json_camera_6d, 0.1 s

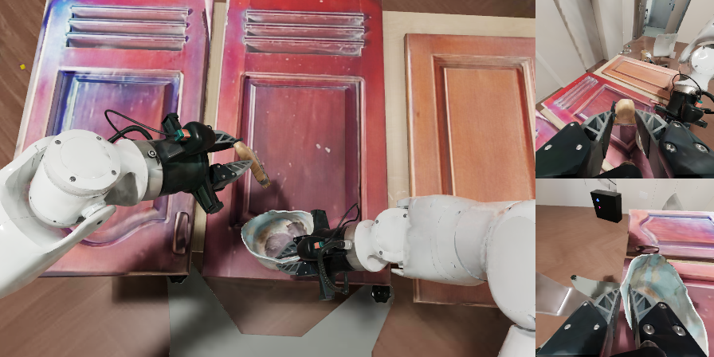R 32 146 870, -71 26 66, -7 -95 30, 8. L -42 -34 715, 70 -14 70, 45 85 -28, 27. Camera 1001, 0 -29 -96
{"right": {"position": [0.032, 0.146, 0.870], "rotation": [-0.705, -0.168, -0.689, -0.069, -0.951, 0.303], "gripper": 0.008}, "left": {"position": [-0.042, -0.034, 0.715], "rotation": [0.556, -0.513, -0.654, 0.453, 0.847, -0.279], "gripper": 0.027}}

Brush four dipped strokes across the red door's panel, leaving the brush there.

{"right": {"position": [0.032, 0.146, 0.870], "rotation": [-0.704, -0.169, -0.690, -0.068, -0.951, 0.302], "gripper": 0.004}, "left": {"position": [-0.067, -0.064, 0.766], "rotation": [0.493, -0.562, -0.664, 0.527, 0.800, -0.285], "gripper": 0.000}}
